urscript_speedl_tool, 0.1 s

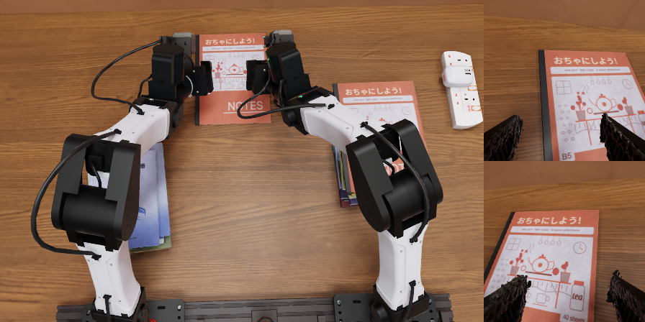R 49 813 509, -28 59 76, 96 20 20, 61. L -107 812 504, 21 59 78, 97 -21 -11, 61. Camera 897, 0 95 32, 100 0 0

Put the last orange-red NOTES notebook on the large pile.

speedl(in_tool([-0.013, -0.002, 0.005, -0.01, -0.03, 0.00]), a=5) # right
rq_move(79) # right
speedl(in_tool([-0.015, -0.001, 0.015, 0.00, 0.00, 0.00]), a=5) # left
rq_move(79) # left
